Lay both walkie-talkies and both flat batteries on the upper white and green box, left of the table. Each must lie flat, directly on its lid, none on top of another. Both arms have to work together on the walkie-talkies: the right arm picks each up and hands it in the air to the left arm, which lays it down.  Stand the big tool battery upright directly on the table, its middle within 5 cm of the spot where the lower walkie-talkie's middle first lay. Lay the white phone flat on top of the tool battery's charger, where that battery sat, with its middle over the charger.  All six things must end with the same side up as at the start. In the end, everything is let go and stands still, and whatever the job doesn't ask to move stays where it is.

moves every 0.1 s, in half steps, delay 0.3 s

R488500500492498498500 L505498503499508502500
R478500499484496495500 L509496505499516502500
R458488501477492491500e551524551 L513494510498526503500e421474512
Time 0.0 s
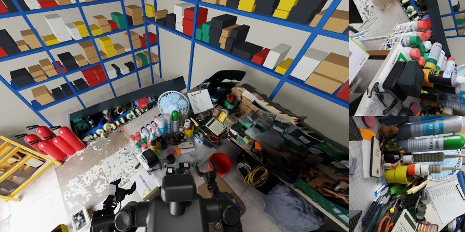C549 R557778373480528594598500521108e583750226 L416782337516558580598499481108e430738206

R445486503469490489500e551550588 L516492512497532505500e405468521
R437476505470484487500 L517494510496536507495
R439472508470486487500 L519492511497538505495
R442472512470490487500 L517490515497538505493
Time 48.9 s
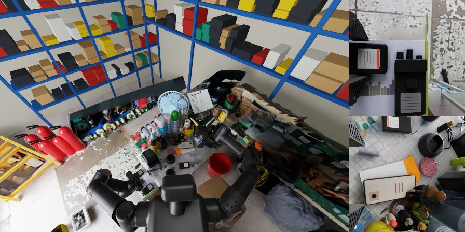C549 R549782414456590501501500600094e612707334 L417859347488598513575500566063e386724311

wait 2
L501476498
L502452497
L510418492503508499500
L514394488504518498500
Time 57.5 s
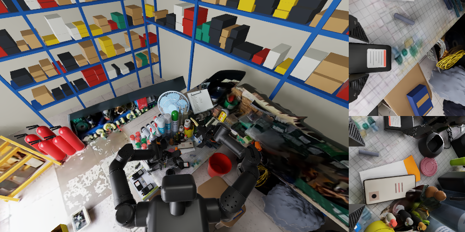C549 R549782414456590501501500600095e612707334 L520807374562579503506500400053e418708340

L491478488
L499490495
hold
hold
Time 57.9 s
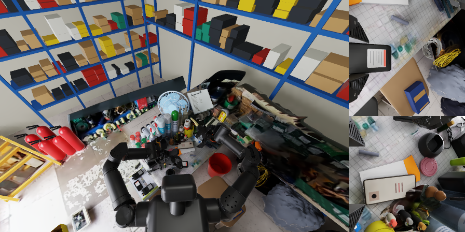C549 R549782414456590501501500600095e612707334 L516797371562578504505500400053e411701337

hold
L480500491500496500490
L460500481500494500490
L442502473497492501490
L438500468500490500490
L433502468500490500490
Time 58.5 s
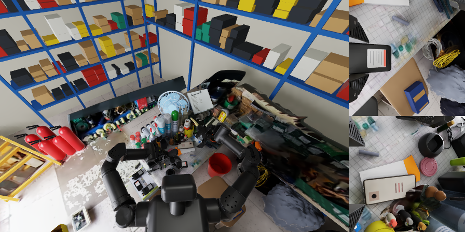C549 R549782414456590501501500600095e612707334 L514796370562578505507501400053e408700335

L461500475
L462500478500494500490
L448498474501492498490
L431504467500490500490
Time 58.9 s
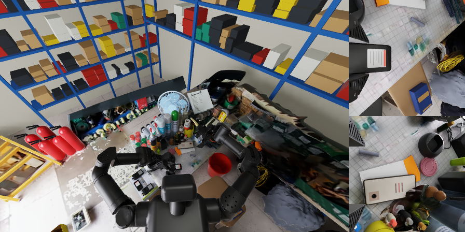C549 R549782414456590501501500600095e612707334 L501797364561579508514500401053e397699327

L459500476
L460498477500494500490
L448498474500492500490
L433504468498490499490
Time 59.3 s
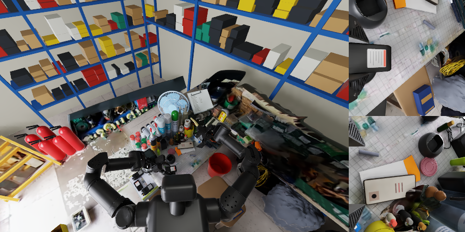C549 R549782414456590501501500600095e612707334 L491797359561578512519500402053e388699318

L460500477
L459500478500494500490
L446498473500492500490
L434502466498490499490
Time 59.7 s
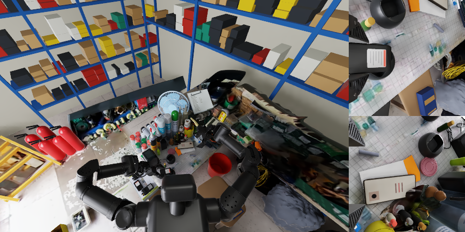C549 R549782414456590501501500600095e612707334 L480797355560578515525500403053e380700306

L461498479500494500490
L461498479500492500490
L448498474500492500490
L436502467498488499490
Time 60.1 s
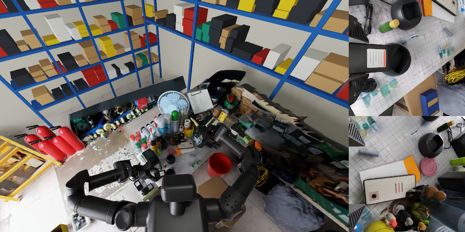C549 R549782414456590501501500600095e612707334 L469798350559579518530500405053e374704291

L462498482501494498490
L462498482501492498490
L447496476501492498490
L437500470498488499490
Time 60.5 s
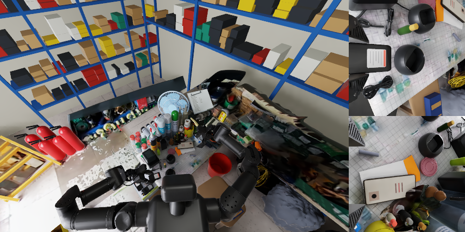C549 R549782414456590501501500600095e612707334 L459798345557579522536500407053e371710272

L459500483500492500490e512508440
L459504483500492500490
L443506478502492501490
L429512475500488500490
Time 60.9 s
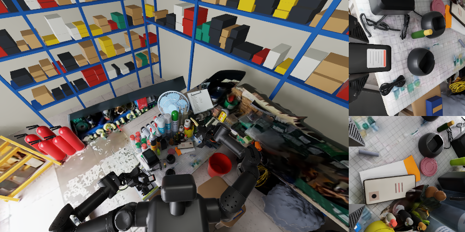C549 R549782414456590501501500600095e612707334 L448798340556579525541499409053e374717254

L455508485500492500490
L461524496500490500490
L455540501500488500490
L440554500497484501490
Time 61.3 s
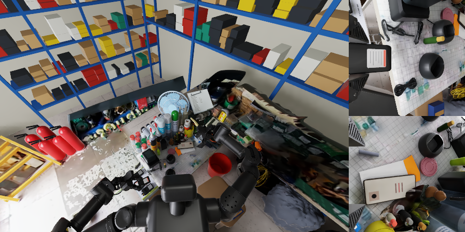C549 R549782414456590501501500600095e612707334 L438799336555579529546500411053e377718243

L461560512498488499490
L479564527500490500490
L493566531500492500490
L496542519
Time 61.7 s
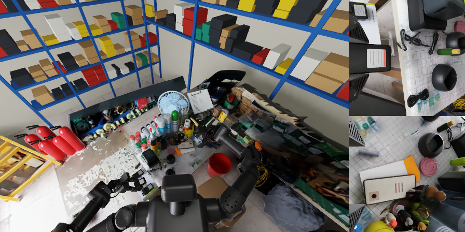C549 R549782414456590501501500600095e612707334 L429807336552578533554500416053e378718242

L501542519497498501490
L506552534500496500490
L506564538499496502490
L501544519e497510549
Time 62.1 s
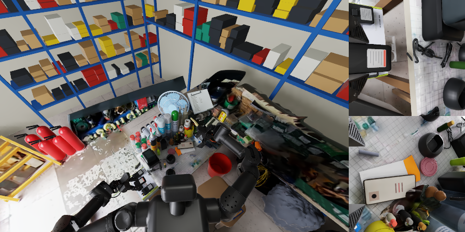C549 R549782414456590501501500600095e612707334 L427818341550578536559500419053e375720251

L499544522499498502490e512546512
L507554536501494498490
L510560543500494500490
L509534533
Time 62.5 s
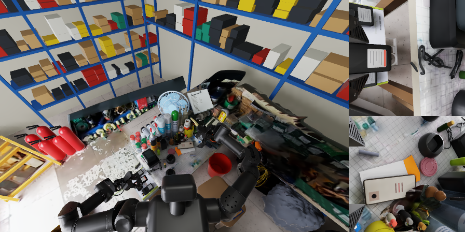C549 R549782414456590501501500600095e612707334 L428828347549579537561500420053e374722264

L505536531503496499490
L504554533502494501490
L509560528500494500490
L506556522
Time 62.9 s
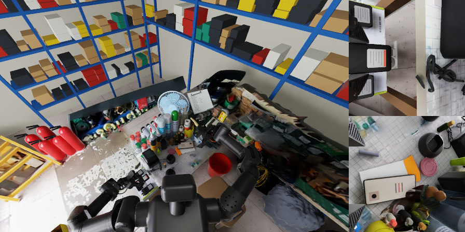C549 R549782414456590501501500600095e612707334 L430838354548579539563500423053e380737263

L501558514
L501554505
L501548505
L500526504500500500516
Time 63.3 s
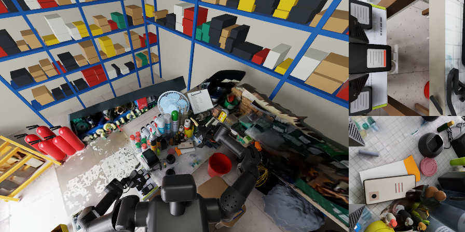C549 R549782414456590501501500600095e612707334 L431850358547579541565500424053e387748265

L500508500498500499516
L497498501500500500514
L497500501500500500507
hold
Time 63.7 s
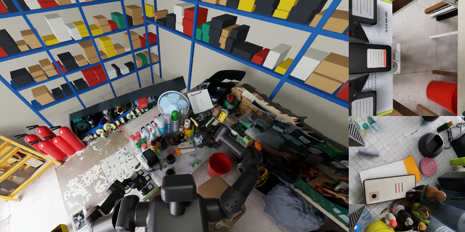C549 R549782414456590501501500600095e612707334 L432857359547579540565500424057e391754268

hold
hold
hold
L494482494
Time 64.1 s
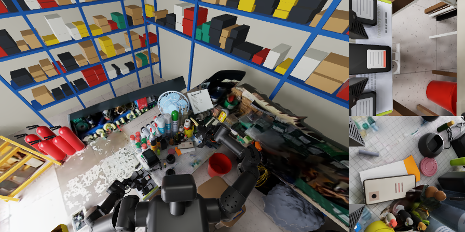C549 R549782414456590501501500600095e612707334 L432857359547579540565500424066e391753268

L489462491
L480432486501504503500
L480412483501510505500e451434476
L479400488501522510511e451422490
L485396489500528512511
L484392495502530513516
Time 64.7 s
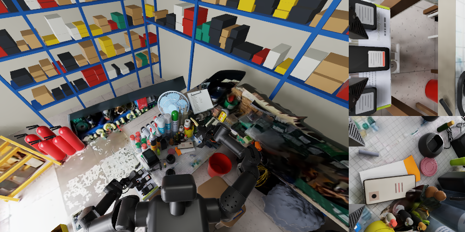C549 R549782414456590501501500600095e612707334 L429847357547579540564500423066e385746266

L486396492501532514511
L486396492501534514514
L486396492501534514510
L484404488501536519514e506532439
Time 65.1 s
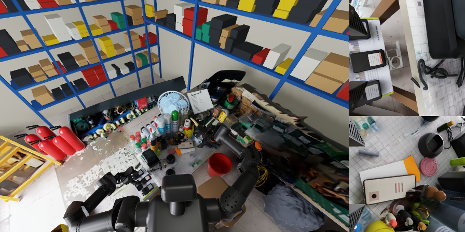C549 R549782414456590501501500600095e612707334 L424826356547583531548506413079e375725268

L474408480498534520511e506634367
L495386493501538514514e505672361
L505352512505548515511e508660391
L505358512505546515510e509652413
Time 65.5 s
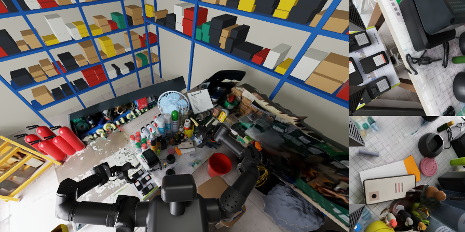C549 R549782414456590501501500600095e612707334 L419809353543587522530509405092e371696281

L503368511505542515507e509644433
L503398511505532512500e510638448
L504428509504522509500e512630460
L507450509503514506500e511620469
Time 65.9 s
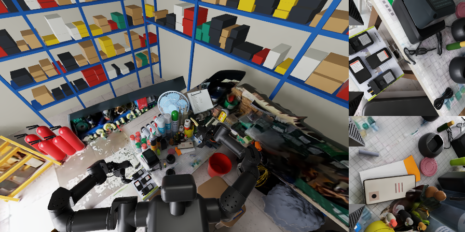C549 R549782414456590501501500600095e612707334 L417796352541590515515510402105e371699271

L508468510502510504500e511608477
L511478509503508502500e510596483
L509484508e511582485
L512490507e510566492
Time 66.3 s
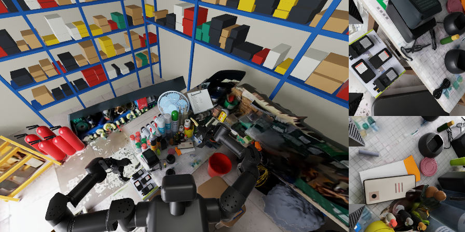C549 R549782414456590501501500600095e612707334 L416787352539591512505511401107e371705267

L517492510e507548500
L516494509
L507496504
hold
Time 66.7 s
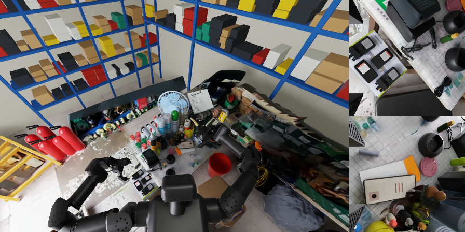C549 R549782414456590501501500600095e612707334 L416785352538592512503512401107e371713265

hold
hold
hold
R493510508499498497500 L507500509501506503500
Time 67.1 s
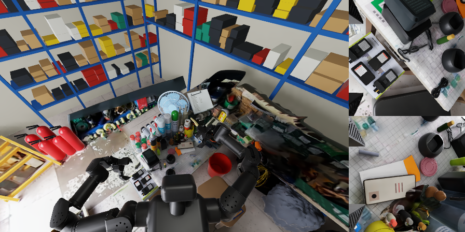C549 R549782414456590501501500600095e611708335 L418785353539591513502513401107e372715266

R485518517498496496500 L515496518499514506500
R474534529496492495500 L525490533500524512500
R468544539495490493500 L530490541501530514500
R476534525496494495500 L519494527501520510500
R475534527498494496492 L515496525499518509500
R476542537496494495492 L525496533498524511500
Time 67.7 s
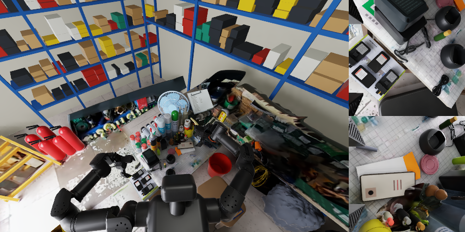C549 R546787419458591497497501600095e604709339 L422783358535593508489513401107e371707275

R470540531496494495494 L523492532501522510500
R486520515 L525492533503524511500e523470564
R502506504 L531492542501530514500
R504502500 L538486550500536516500
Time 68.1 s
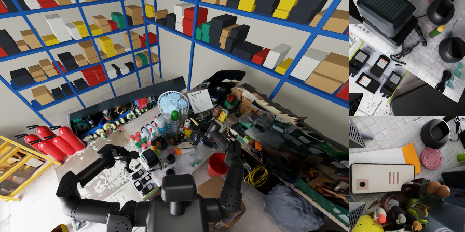C549 R540794425461592493491504600089e590713346 L426782364529596503473512404107e374696291

R504502500 L536488549501536514500
R504502500 L537488552503534515500
L537490552502534517500
L523494532501520510500e533502543
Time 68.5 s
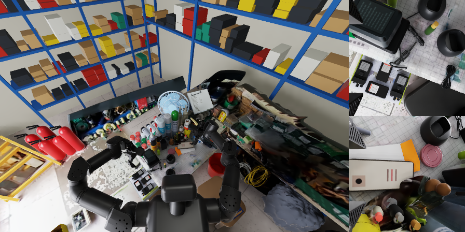C549 R539795427462592493491504600087e585714348 L433780372520598498451508413107e381689306

L519494527500516507500e526508534
L522494529500520507500
L527492532502522508500
L515496518500512504500
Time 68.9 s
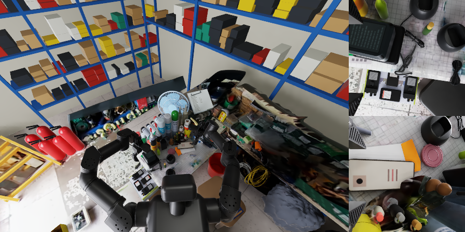C549 R539795427462592492491505600087e585714348 L438778380510599496435504424107e391685319

L512498514500510504500
L511496516500512504500
L514496515500512504500
L510498515501508503500
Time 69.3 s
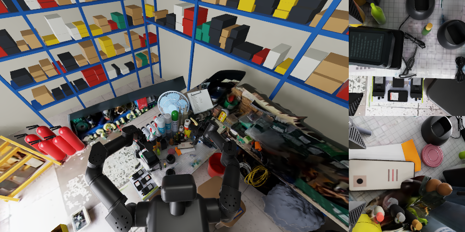C549 R539796427462592492491505600087e585714348 L442777384505600496426501432107e396685325

L509498512501506503500
L508498510501506503500
L511498509501508503500
L510498511501508503500
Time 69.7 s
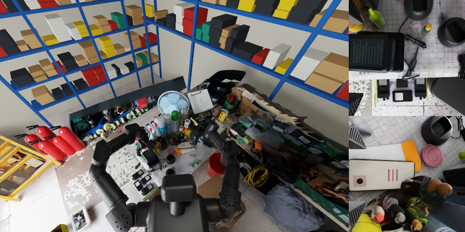C549 R539796427462592492491505600087e585714348 L444776387502600496422499438107e400685328

L508498510501506503500
L504498505
hold
hold
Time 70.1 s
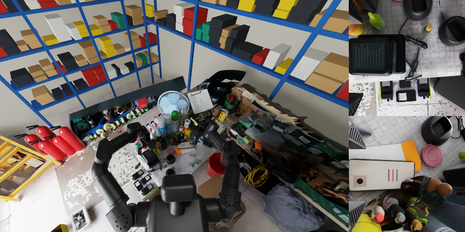C549 R539796427462592492491505600087e585714348 L445775389499600496419497441107e403685330

hold
R489520498 L502524501
R479540497 L502548501
R470558492 L500566496
R467566492 L498570496499498502500
R475554492 L498556496
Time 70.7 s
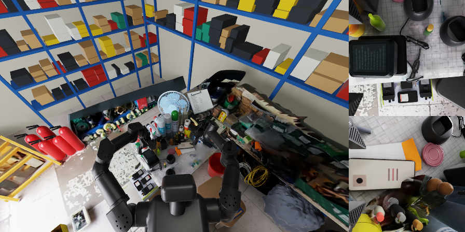C549 R539798427462592493491504600087e584715348 L446778390499600497419497442107e404686331

R479544492 L498550496e500532504
R485540498 L498552499e498536503
R489528498 L502554497
R494510499 L499550497
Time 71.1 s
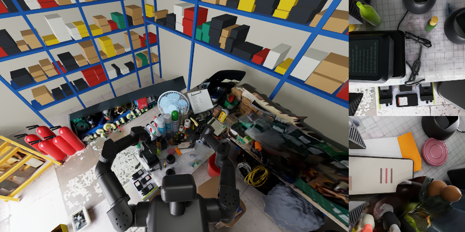C549 R533809425462592492491505599087e577721348 L445790389498600496419496442107e405691333

R499498502500500500460 L501528498500500500460
R499498502500500500460 L499512497500500500460
R496498502500500500460 L502502501500500500460
R495500501502500501460 L502500501500498500460
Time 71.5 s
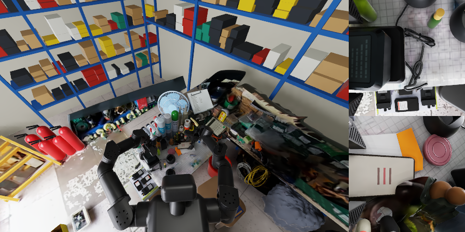C549 R532813425462592492491505599085e572723348 L445799389498600496419497442105e406697334

R497500501502500501460 L502500501500498500460
R501500498499500502460 L500500500500500500460
L500500500500500500460
R502492489 L500476500
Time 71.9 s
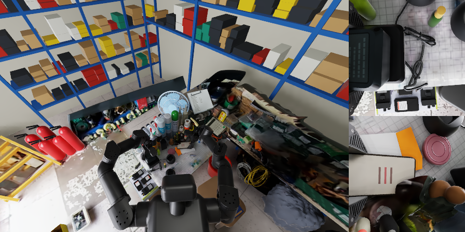C549 R532813425462592493491504599073e573723348 L445800389498600496419496441084e406697334

R503482479 L500452500
R507468469 L501434505
R507458469 L502432508
R504454477 L503456506e485492489
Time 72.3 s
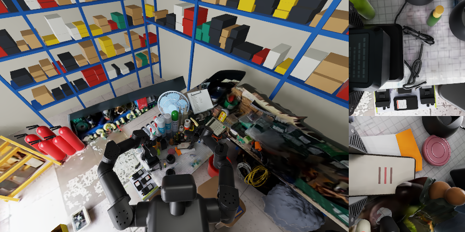C549 R532813423462592492492505600073e576722348 L445798388498600495419495442084e406696334

R502456485 L501480505e490502494
R500462493 L503496502
R500468496 L503496502
R501478498 L503496502
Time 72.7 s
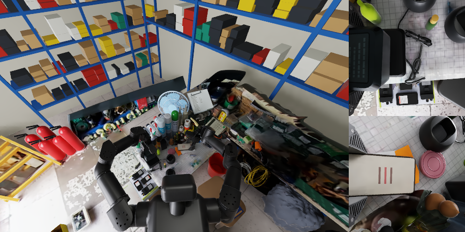C549 R533806417462592492491506599073e590718345 L445789389498600496419496442084e404693332

R501480498e510502494 L502496504
R501482498e510502494 L501496503
R498482499
R499484497
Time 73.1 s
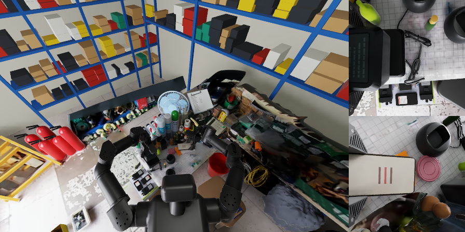C549 R533802416462592492491505599073e593716344 L445789389498600496419496441084e403693332

R500482500
R500482500
R500484500
R499486502
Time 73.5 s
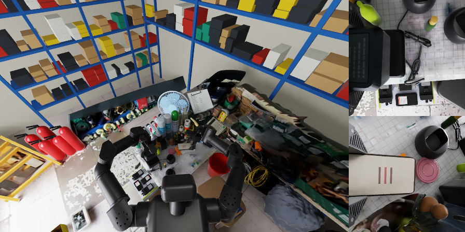C549 R533800415462592492491505599073e595716344 L445788389498600496419496441084e403693332

R498490503
R500492504
R501494503
R501494503
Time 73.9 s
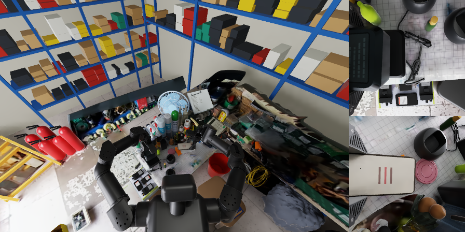C549 R533798414462592492491505599073e596715343 L445788389498600496419496441084e403693332

R501494503
R498494503
R499496502
hold
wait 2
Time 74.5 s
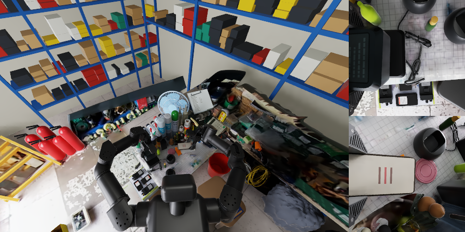C549 R533797415462592492491505599073e596715343 L445788389498600496419496441084e403693332

L518500485501498498490
L535498472
L554498460500496500490
L562498458500494500490
L566498455
L568500459501498498490
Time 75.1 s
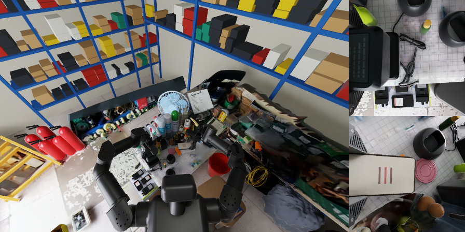C549 R533797415462592492491505599073e596715343 L450788386499600497421497439084e402692331

L569500462501496498490e511510509
L568502463500496500490e515514514
L547504474
L549504475500500500490
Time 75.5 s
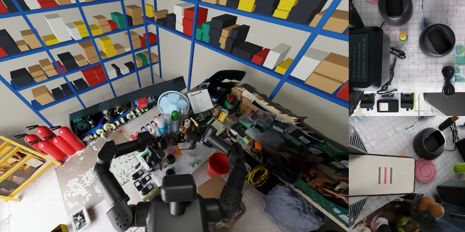C549 R533797415462592492491505599073e596715343 L462788378500600497424498436084e404691332

L558506476500496500490
L575506467501498498490
L547504479
L546504481500500500490
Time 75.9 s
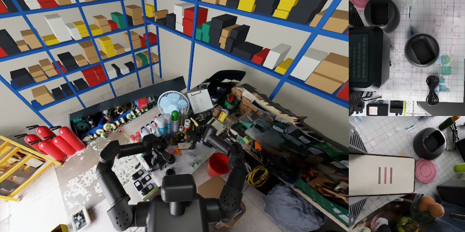C549 R533797415462592492491505599073e596715343 L472788373500600498426498433084e407692334

L559508482500496500490
L577508476
L548506482500500500490e529520514
L548506486500498500490e531522514
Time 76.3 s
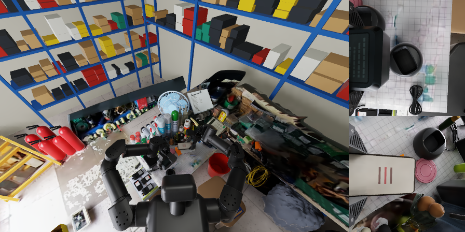C549 R533797415462592492491505599073e596715343 L483788370500600498428499431084e413692337

L560510484498494499490
L578508478
L548506489
L548508489503498499490
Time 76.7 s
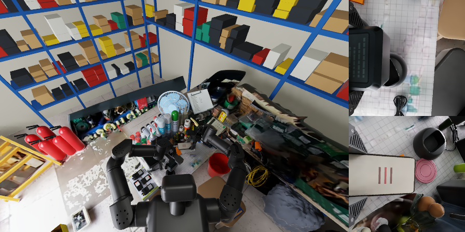C549 R533797415462592492491505599073e596715343 L494789367500600498429499429084e421695341

L560510489502494501490
L577510480500498500490e562536513
L546508490e534532506
L539528488499498497490
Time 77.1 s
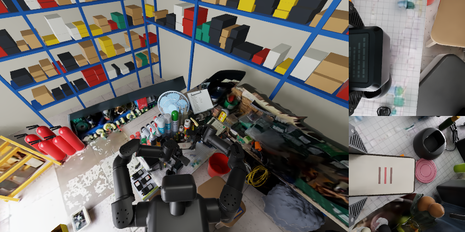C549 R533797415462592492491505599073e596715343 L506791364501600499431500428084e430698344

L544546489500496500490
L551554484
L529564489
L511572497e513564494
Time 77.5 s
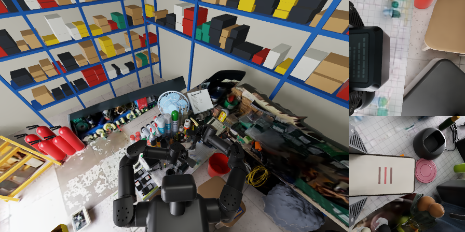C549 R533797415462592492491505599073e596715343 L516794362501600499432500426084e438704345

L500562496e502560492
L504548486
L504540493
L502526497500500500523
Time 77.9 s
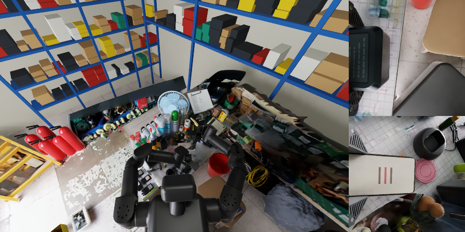C549 R533797415462592492491505599073e596715343 L521806362501600500433501426084e445712345

L501512494500500500523
L504502498500502500521
L500504496500502500512
L500506496
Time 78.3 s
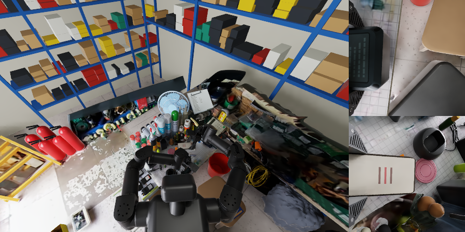C549 R533797415462592492491505599073e596715343 L522812361501600499433500425090e446718344

L499506495
L499506495
L499504497
L498478499
